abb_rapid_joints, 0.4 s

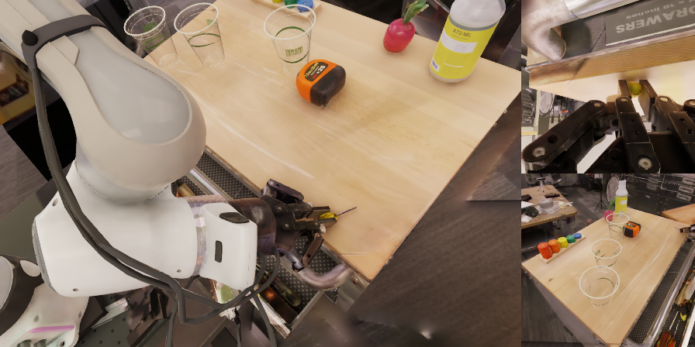R joints -121 -56 105 -154 153 128 -110, 433 -267 15, 71 -31 -63, 41 91 1, 15. Camera 320 -372 451, 20 46 -86, 71 -68 -20
MoveAbsJ [-121.4,-55.6,104.9,-154.3,152.9,128.5,-110.1], vmax, fine, tool0;
g_MoveTo 15.2;

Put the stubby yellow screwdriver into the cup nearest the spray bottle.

MoveAbsJ [-121.8,-55.8,105.2,-154.1,153.6,128.2,-110.7], vmax, fine, tool0;
g_MoveTo 0.0;
